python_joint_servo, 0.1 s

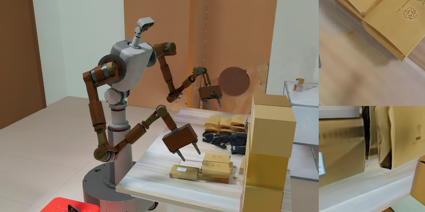R joints 137 -63 -90 -114 28 100 -69, 652 -363 113, 55 7 -83, 82 12 56, 83. L joints 55 80 -91 -124 -32 96 12, 587 364 123, 43 -44 -79, -72 -70 0, 84. Base. Camera 1066 -1714 892, -38 86 -34, 92 40 0
right.servo_j([2.385, -1.091, -1.563, -1.995, 0.485, 1.743, -1.206])
right.gripper.move(0.083)
left.servo_j([0.954, 1.391, -1.587, -2.159, -0.566, 1.669, 0.215])
left.gripper.move(0.084)
base.move(0.000, 0.000, 0.000)

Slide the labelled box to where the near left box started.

right.servo_j([2.407, -1.094, -1.546, -1.932, 0.491, 1.812, -1.254])
right.gripper.move(0.084)
